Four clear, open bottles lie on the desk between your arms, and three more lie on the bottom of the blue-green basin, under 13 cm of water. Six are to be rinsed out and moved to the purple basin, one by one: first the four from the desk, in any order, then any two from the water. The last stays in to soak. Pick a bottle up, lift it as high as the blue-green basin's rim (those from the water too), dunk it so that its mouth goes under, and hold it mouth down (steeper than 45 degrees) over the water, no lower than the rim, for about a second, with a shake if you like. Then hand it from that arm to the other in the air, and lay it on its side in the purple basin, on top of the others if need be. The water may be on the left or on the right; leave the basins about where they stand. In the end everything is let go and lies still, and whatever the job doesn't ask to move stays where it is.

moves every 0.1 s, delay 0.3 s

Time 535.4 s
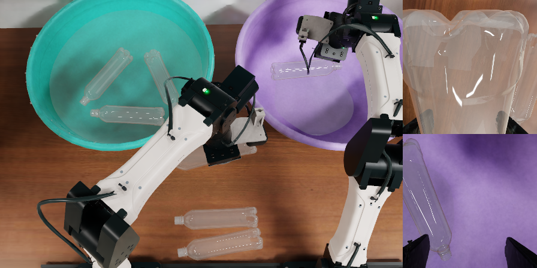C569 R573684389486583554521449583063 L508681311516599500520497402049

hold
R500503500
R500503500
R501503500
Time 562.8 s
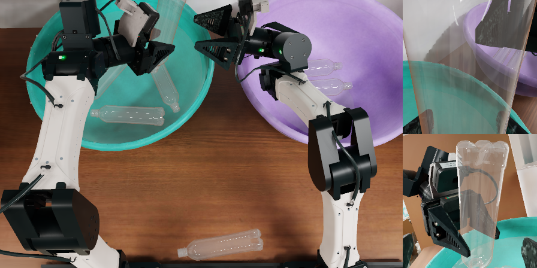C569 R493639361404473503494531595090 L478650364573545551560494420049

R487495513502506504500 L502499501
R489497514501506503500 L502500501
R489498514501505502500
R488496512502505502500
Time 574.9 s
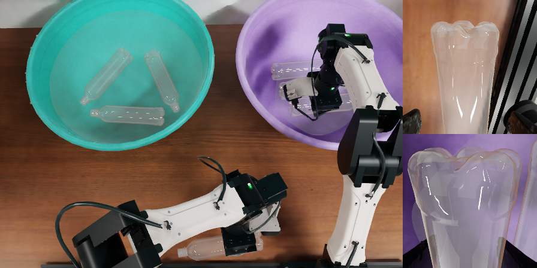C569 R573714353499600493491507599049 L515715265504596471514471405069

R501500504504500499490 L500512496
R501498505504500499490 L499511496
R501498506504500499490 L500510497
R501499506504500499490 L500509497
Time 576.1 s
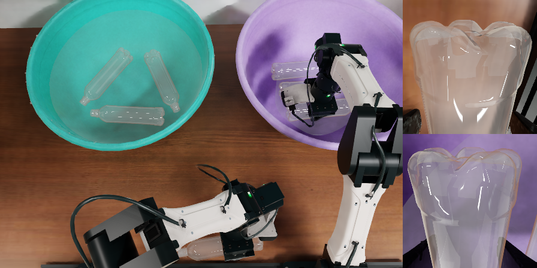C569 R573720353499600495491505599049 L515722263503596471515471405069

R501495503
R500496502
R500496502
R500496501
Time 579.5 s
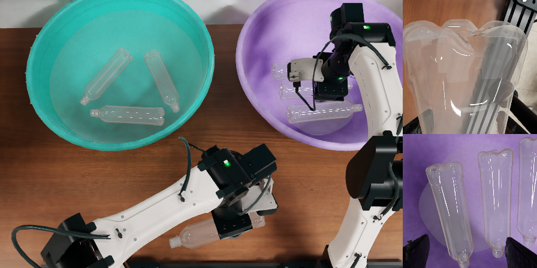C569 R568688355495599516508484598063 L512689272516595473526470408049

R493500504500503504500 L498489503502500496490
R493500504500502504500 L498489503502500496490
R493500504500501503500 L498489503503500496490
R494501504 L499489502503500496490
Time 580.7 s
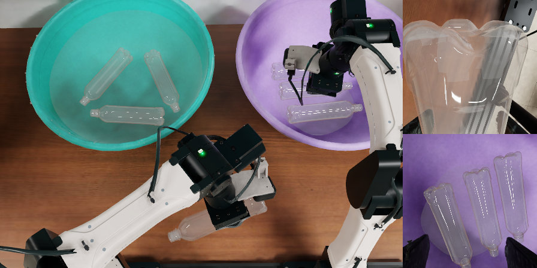C569 R563680356489596524519479596063 L512678275527593477527470408049

hold
R494498499500501505528 L496494512503498499490
R487496498501502509528 L492487525505497498490
R481494498501502513516 L489483535507496497490
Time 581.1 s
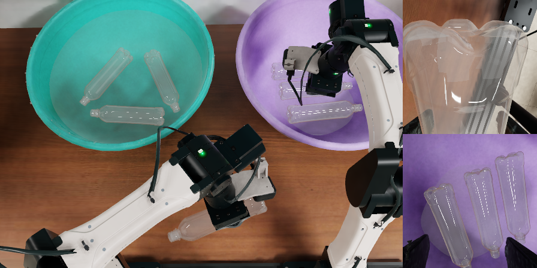C569 R563681356489597523519479596063 L512678275527593477527470408050

R478492497501503515500 L488483537509496497490
R476491495501503516500 L487486537509496498490
R475489494501503516500 L486488538508496498490
R475486492501503516500 L485488539508496499490
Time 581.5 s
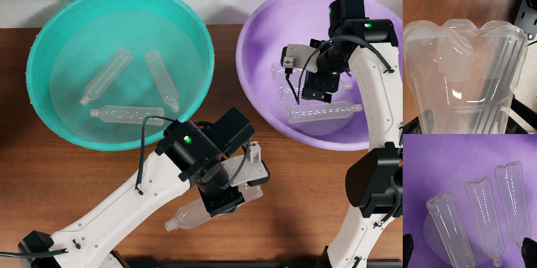C569 R560681356482595524522481596090 L510673283532593483531473409050

R475482492502503517500 L486490539508497500490
R475480492502504517500 L487491539508497500490
R475478492502504517500 L486492539507497501490
R475479491502503517500 L486491539507497501490
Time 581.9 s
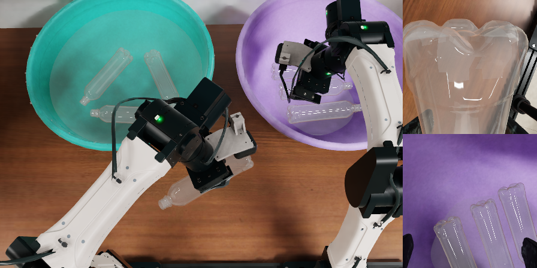C569 R552681356467592523528486595091 L505665297540592496536480409050

R475479491502503517500 L486491540507497501490
R476480491502503518500 L486491539506497500490
R476479491501503518500 L486491539506497500490
R477479490500503518500 L487492540506497499490
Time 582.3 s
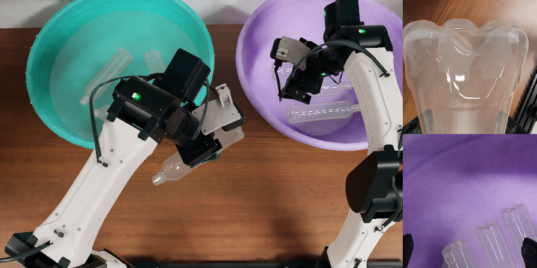C569 R546678356456586525533489594091 L501659307542590505540486409050

R477479490501502517500 L488493540506497499490
R477479490500502517500 L488495540505497497490
R477479489500502517500 L489497540505496496490
R477479489500502518500 L490500541505495494490
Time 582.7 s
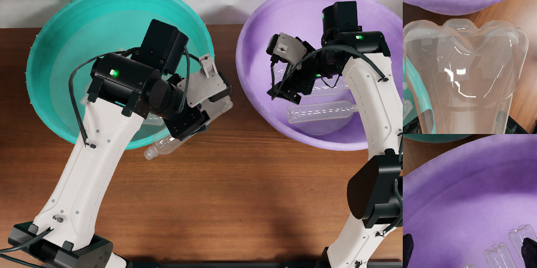C569 R539676356442577528538495592091 L495652322544588517545495411050

R478479489499502518500 L491502543506495493490
R478479488499502518500 L491508543505494491490
R478479488499502518500 L491512543505493490490
R477478487498501518500 L492520539503492488490
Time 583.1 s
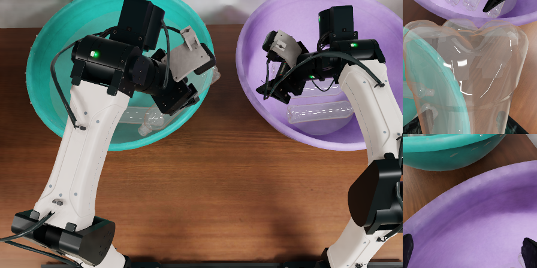C569 R533673356433568530540499592091 L490649334547584527551499414050

R477478487497501517500 L492529536500492487490
R477478487497501517500 L492532533499492486490
R477479486496501517500 L492531531500492485490
R479479486496501517500 L494535527499493485490
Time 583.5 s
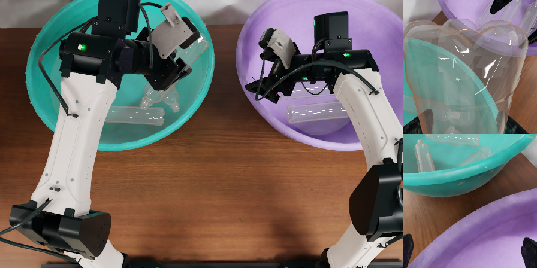C569 R526670356424556532541505591091 L486649350554573542557505418050

R480480486496501516500 L494538524498494486490
R481481486495502515500 L496543518497496487490
R482482485495502514500 L497549515496497489490
R483482486495502513500 L499559507493498492490
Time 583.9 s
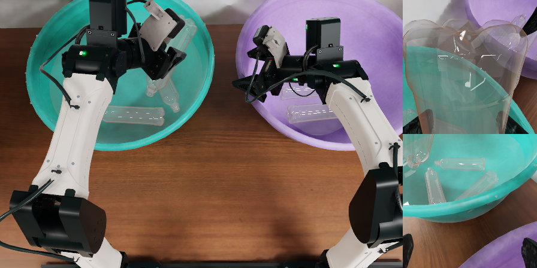C569 R518666356415541533541512590091 L482656364560558554565504424049

R484483487495502513500 L501564503492499495490
R485484488495502512500 L501552499491499497490
R486485487494502512500 L501536498491499498490
R487485488495502512500 L501522498494499498490
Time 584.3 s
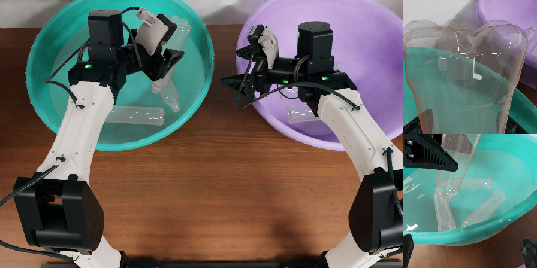C569 R512663356411531534541517590091 L481664368564551558567502425049

R488485488495502512500 L501519499495499499490
R488486489495502512500 L499506498495500497490
R488486489495501512500 L497494498495501496490
R488487491494501512500 L496480498496501495490
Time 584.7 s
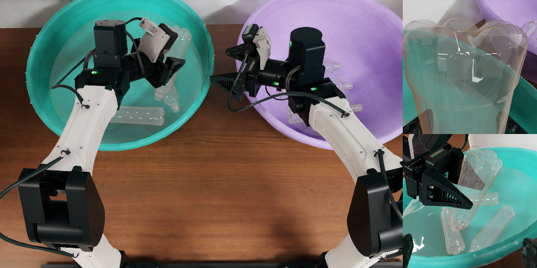C569 R506660355409520535539523589091 L481671368564552557567499426049

R489489493494502511500 L497464502500502494490
R488493495493502511500 L498460502501502494490
R488497497492502511500 L498459502502502494490
R486501500491502512500 L498460501501503494490
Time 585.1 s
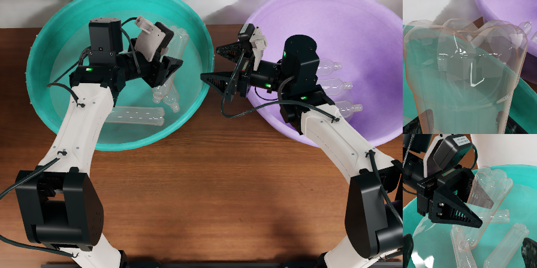C569 R500655353406508534535527590091 L480668367566553554566493425049

R485506503490502512500 L498460501501503494490
R483507505489502511500 L498461502501503494490
R483506507489502509500 L498465503500503494490
R482504509491502507500 L498468503499503494490
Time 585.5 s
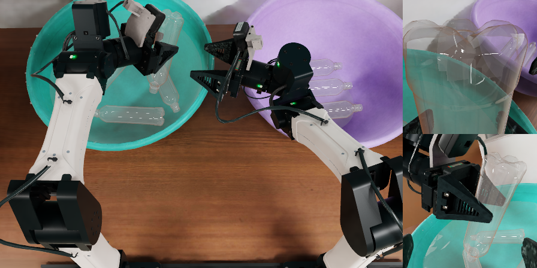C569 R495650351405495531528531591091 L479654367569549553564491424049

R482498512495503505500 L498468503500503494490
R478491514498504504500 L499479503500502495490
R475488516500505503500 L501492503499501497490
R474490517500505502500 L501503503497501498490
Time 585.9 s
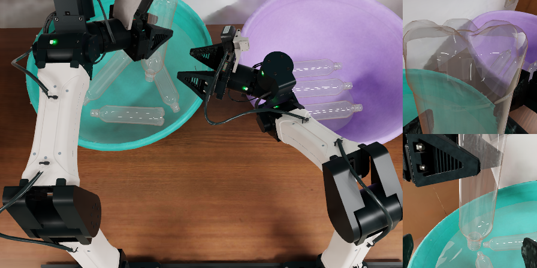C569 R487653352405490529523541588091 L477641366573544552562489422049

R478494517500505501500 L501506504
R483495516500506501500 L501505505
R491495512500506501500 L500504504
R493495511501505501500 L500504503
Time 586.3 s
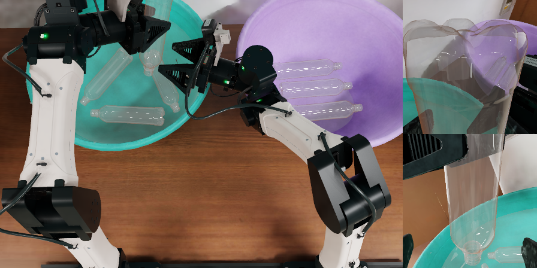C569 R477651354405489528521542588091 L477636366575542551561488421050

R494495511501505501500 L500502502
R493497511501504500500
R493498509501504500500
R494497509501504500500
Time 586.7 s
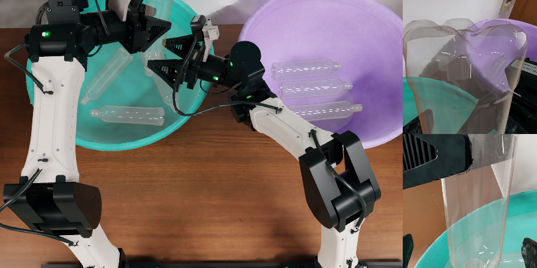C569 R473650356405488529522543588091 L477637367575542551560486421050

R494496509501504500500
R494496509501504501500
R497497508502504501500
R500498508501505500500
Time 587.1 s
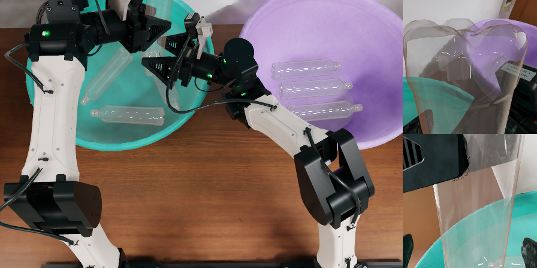C569 R470650358405489529522544587091 L477637367575542550560486421050

R502498507501505500500
R502496507502504500500
R502496506502504501500
R502496505502504501500
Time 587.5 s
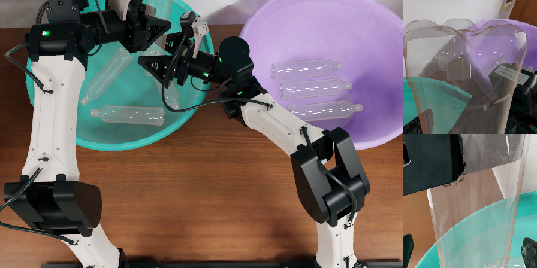C569 R468650359405489530522544587091 L477637367575542550560486422050

R502498505502503500500
R501498503
R501498501
hold
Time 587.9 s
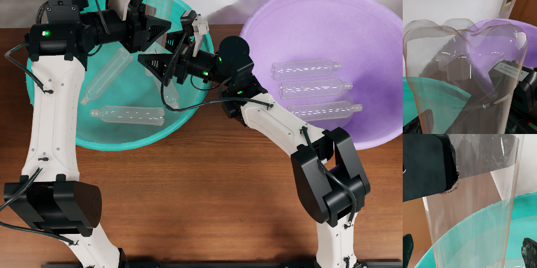C569 R468649359406489532524544587091 L477637367575542550560486422050

hold
hold
R500499500500500500460
R500499500500500500460
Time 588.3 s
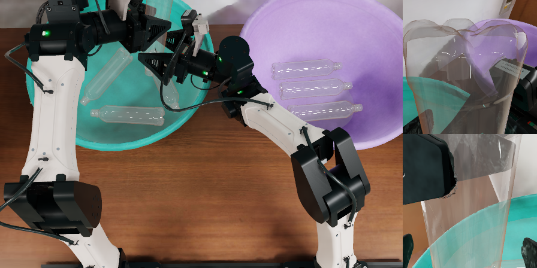C569 R468649360406488533525542587091 L477637367575542550560486422050

R500499500500500500460
R500499500500500500460
R500499500500500500460
R500500500500500500460
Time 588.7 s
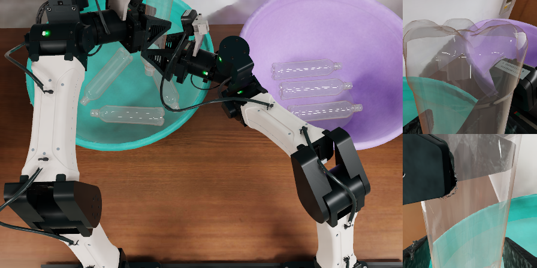C569 R468649360406488533525542587051 L477637367575542550560486422050

R500499500500500500460
hold
hold
hold
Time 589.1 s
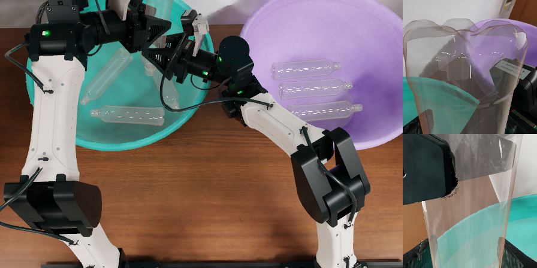C569 R468649360406488533525542587050 L477637367575542550560486422050

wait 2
L500500500500500500529
L500500500500500500529
L500501500500500500525
L500500500500500500506
hold
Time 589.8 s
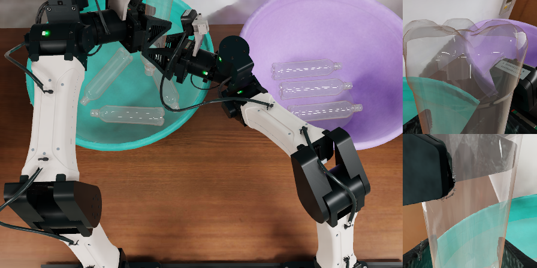C569 R468649360406488533525542587050 L477637367575542550560486421062

L500500500
L500501500
R513504504499501498490 L494497495
R526508507498503495490 L488494491
R536507504498504491490 L482491487501500501500
R547502501498506488490 L481486485504501502500
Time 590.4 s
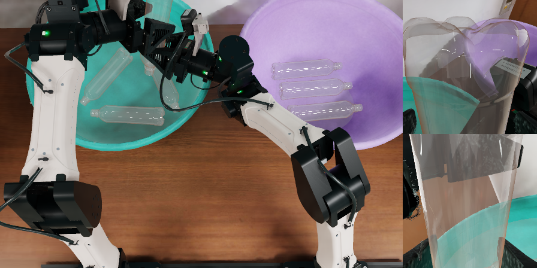C569 R468649360406489533525542587050 L477637367575542550560486422077

R549488494502506487490 L483486482506503505500
R547479489504505487490 L485488481507505507500
R545480488505504486490 L488494483508507511500
R545487489503504486490 L491500486508509513500
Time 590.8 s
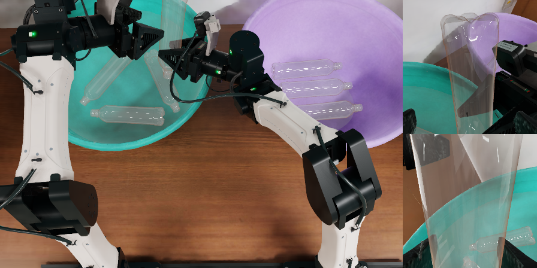C569 R478657364408504540537548580050 L470639365574545549562481424077

R545492492503505486490 L494508490508510514500
R545491493503505486490 L493519496507510515500
R546488494504506485490 L492526500504509516500
R546483496505506485490 L491527500503509517500
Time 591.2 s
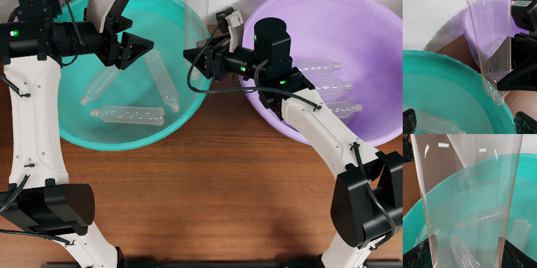C569 R493655361413522544549545575050 L467639358573551545559486420077

R545479498507506485490 L491525500504509517500
R545480498507506485490 L492525500504509518500
R545485498506507485490 L492524499503509518500
R545489498505507484490 L493525499502509517500
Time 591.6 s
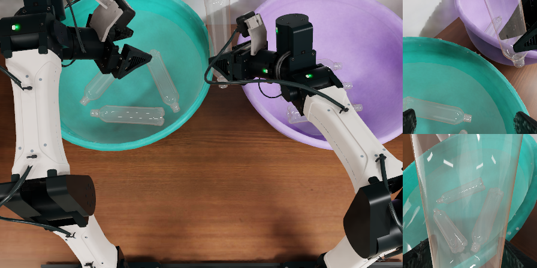C569 R507659359422541547562541567050 L465646356571560538552492415077

R545491498505508484490 L493525499502509517500
R545493498505508484490 L493525498501509517500
R545495497505508483490 L494525497501510517500
R545496496504507483490 L495525497501510517500
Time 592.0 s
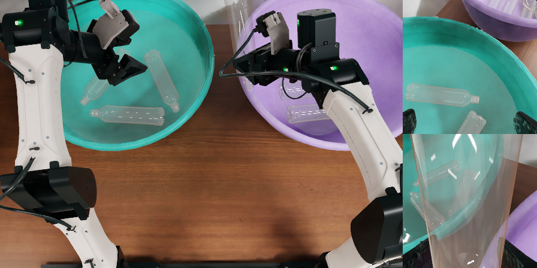C569 R521660358434556550573531561050 L462653355564570533547499412077

R544499495504507483490 L496525497500511517500
R544500495504508484490 L496526496498510517500
R544503493503508484490 L495527497498511517500
R544510490501508484490 L495526497499511517500
